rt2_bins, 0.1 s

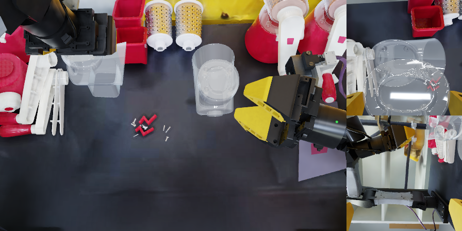R 204 -101 230, 30 95 -1, 8 -3 -100, 92. L 322 161 202, 32 -7 -95, -2 -100 6, 76. Camera -14 4 726, 37 0 -93, 1 -100 0

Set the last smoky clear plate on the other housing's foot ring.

0 128 128 127 128 129 128 1 128 128 128 128 129 128 97
